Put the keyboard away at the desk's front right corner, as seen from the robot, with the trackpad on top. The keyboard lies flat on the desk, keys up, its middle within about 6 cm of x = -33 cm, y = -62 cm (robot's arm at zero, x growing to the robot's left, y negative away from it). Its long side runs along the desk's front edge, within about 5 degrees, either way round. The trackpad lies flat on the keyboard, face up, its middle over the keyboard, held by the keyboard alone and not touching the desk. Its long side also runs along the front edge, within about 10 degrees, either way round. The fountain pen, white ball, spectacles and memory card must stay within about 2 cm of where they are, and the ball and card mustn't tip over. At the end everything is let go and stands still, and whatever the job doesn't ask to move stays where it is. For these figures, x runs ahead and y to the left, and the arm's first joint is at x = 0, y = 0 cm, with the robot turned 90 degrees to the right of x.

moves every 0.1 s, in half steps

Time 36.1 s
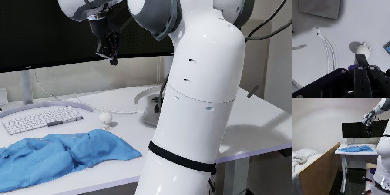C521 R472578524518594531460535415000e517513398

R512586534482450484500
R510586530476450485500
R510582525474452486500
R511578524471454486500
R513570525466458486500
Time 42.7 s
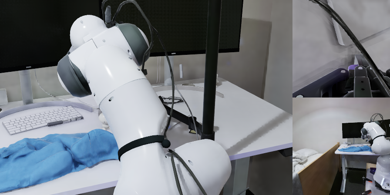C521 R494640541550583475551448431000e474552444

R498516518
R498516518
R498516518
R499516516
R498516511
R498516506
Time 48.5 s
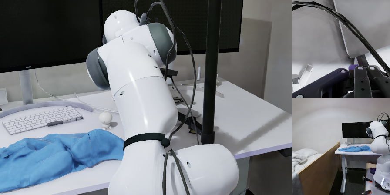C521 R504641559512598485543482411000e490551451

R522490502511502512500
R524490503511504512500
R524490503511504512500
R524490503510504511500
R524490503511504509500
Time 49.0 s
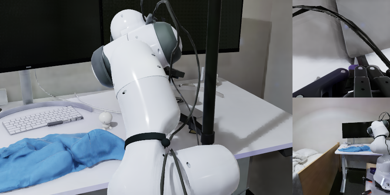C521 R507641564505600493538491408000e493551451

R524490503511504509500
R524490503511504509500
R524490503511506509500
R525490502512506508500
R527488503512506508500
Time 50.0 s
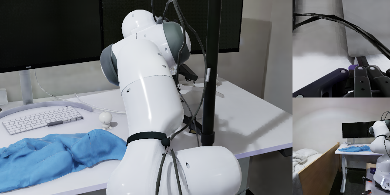C521 R517641574497600509525509404000e498550453

R524488499511510505500
R523488498510510504500
R524488496510510504500
R525488497510510504500
R525488497510510504500
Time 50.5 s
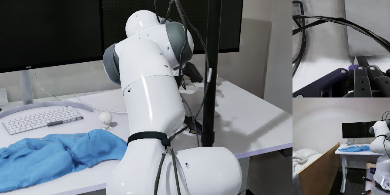C521 R522641578495599517517517403000e499550453

R518488490506506502500
R518488490506506502500
R514488490506506502500
R514488490506504502500
R515488488506504502500
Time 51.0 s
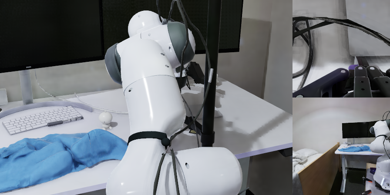C521 R525641580495597522511522403000e500550453

R516488489504504500500
R517488487504504500500
R513488487504504500500
R508488484
R502490482
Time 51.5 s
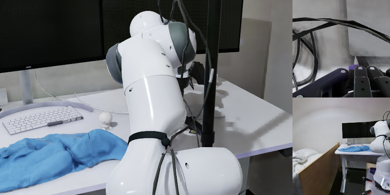C521 R528641582496597526506526404000e501550453

R498490480
R500490478
R500490478
R498490477
R497490479
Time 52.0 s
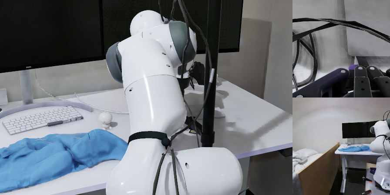C521 R529641581496596526505526404000e501549453

R496490483
R495490490
R493492496
R496494500
R498498503
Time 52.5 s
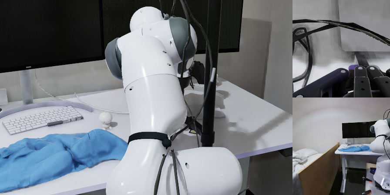C521 R528640579495597525507525404000e501547451

hold
R502502504
R502502504
R502502504
R502502504
R502502504
R502502504
R502500504
R502502504
R492496497
R481490493
R479464492499504502540
R478438491501508503540
R492436495501522510540
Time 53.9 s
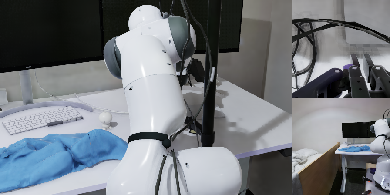C521 R526636580496596527507527404017e500546450

R505444496501534517540
R514462497500544522540
R515476498501548524535
R515482502502550527526
R514482504503550528517
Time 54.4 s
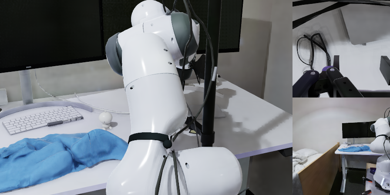C521 R529630581493595531480529406062e502544449

R515480510505550529508
R516480512505552529500
R516482515506552528500
R515484517506550528500
R516488520506550528500
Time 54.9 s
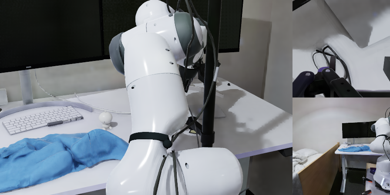C521 R533628583488592537450527418066e504544449

R518494521506552528500
R518500523506552528500
R520506525507552526500
R521512527506552525500
R521514527506550525500
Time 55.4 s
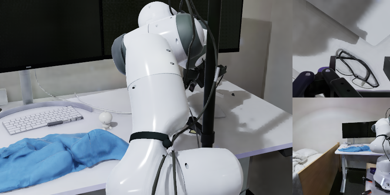C521 R537628587487588545424520438066e505545450

R521516530506550525500
R522518533506550525500
R521516534506548525500
R518514535505544522500
R516510534506538520500
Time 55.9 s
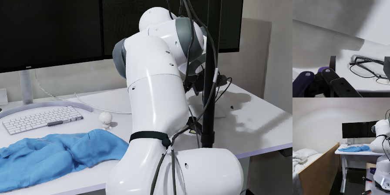C521 R541631590489586551408510462066e505547452

R510506530506526513500
R508506529504522512500
R508504529504524512500
R508504531505526515500
R511506531505526515500
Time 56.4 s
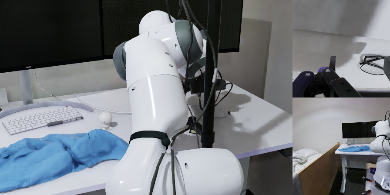C521 R543632593491584554403505476066e505549453

R507506526504520512500
R504504524503512507500
R499500521502508504500
R497498519502506504500
R498498518502504504500
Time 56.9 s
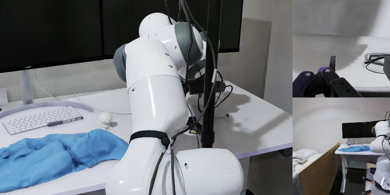C521 R544633594492583555402502482066e505551454

R499498516
R499500513
R501502510
R501502506
hold
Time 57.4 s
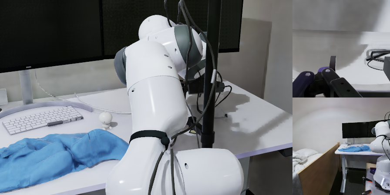C521 R544633596492582556401501483066e505552455

hold
R498498496
R498498496
R496500495
R496500495
R498500496
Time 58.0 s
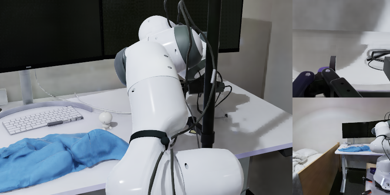C521 R544633596492583556401501483066e505553455

R498498496
R499498497
R499498497
R501510491
R503522488501500503500
R502526485
R502532485
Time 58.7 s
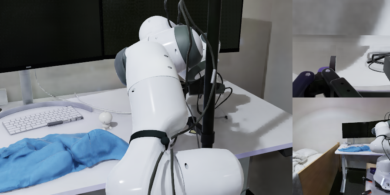C521 R544634595491583555401499484066e505553455

R501532487
R499528490
R500526493
R502526494
R503522495505498496500
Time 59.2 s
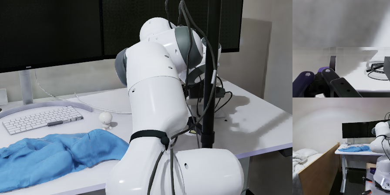C521 R544638594489583555401498484066e506553456

R503522495505498496500
R505524496505498496500
R505520496505498496500
R505516496503498495500
R505512496503498495500
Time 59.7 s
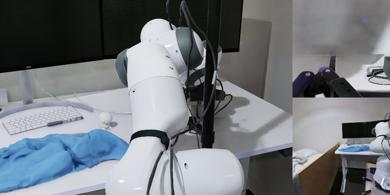C521 R544640594489583555401498484066e506554456

R504510498503498495500
R504510498503498495500
R504510498503498495500
R502508497
R502506497
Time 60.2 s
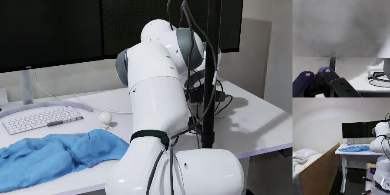C521 R544641594490582556401500483066e506554456

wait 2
R499496497
R498496499
R498496499
R498496499
R498496499
R498496499
R498496499
R498498499
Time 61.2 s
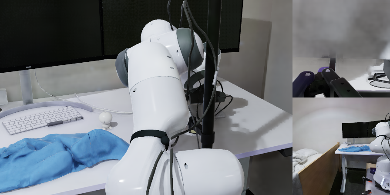C521 R545641594490582556401500483066e506554456

hold
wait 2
R500504493
R500506488
R502506485498498499500
R502504482497496498500
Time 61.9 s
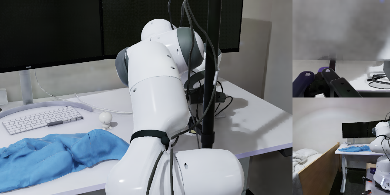C521 R545642593490582556402500483066e506553456

R504504479494494498500
R503506476492492497500
R504508472489490498500
R503510469488488497500
R505510465486486496500
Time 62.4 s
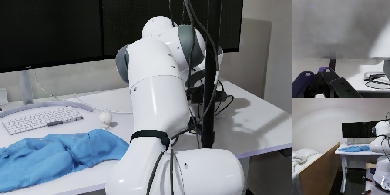C521 R544641591488583555402500479066e507552455

R506512464484486495500
R507514462484486495500
R510516461484488495500
R511518460483488494500
R512520458483488494500
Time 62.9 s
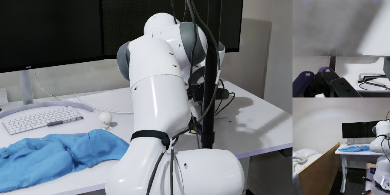C521 R544640588485585550404499473066e507550454

R513522456481486493500
R515524455481486493500
R517524454481486493500
R518526452481486493500
R521528449479486492500
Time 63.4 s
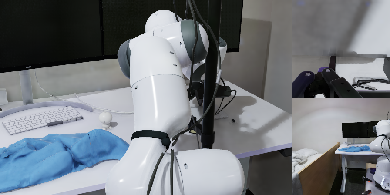C521 R544639585483588545406499466066e508548453

R521528449480486490500
R522526447479486492500
R523526446479488492500
R525526445478488491500
R526524443478490491500
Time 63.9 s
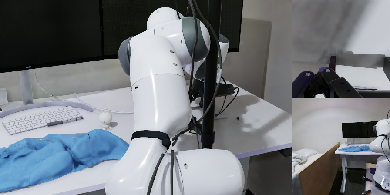C521 R545639579483591538409500458066e509547452

R530524446478496491500
R533524445479500489500
R534524446477502488500
R534522446477504488500
R528522456480506490500
